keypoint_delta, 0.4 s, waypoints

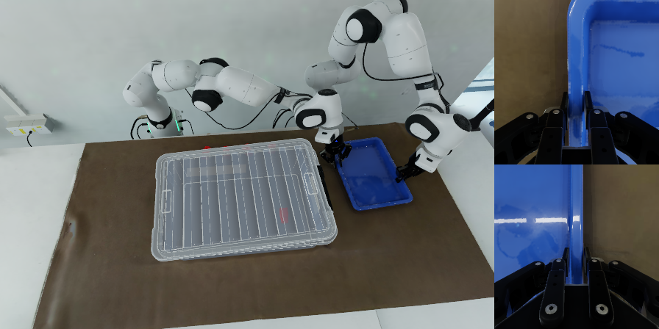R 397 1011 641, 30 88 -38, -95 25 -17, 22. L 648 1009 567, -14 99 -6, -97 -14 -18, 19. Camera 1036, 0 84 54, 100 0 0

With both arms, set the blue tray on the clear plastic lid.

R500500500479506496521495504 L490503510522505512486499505
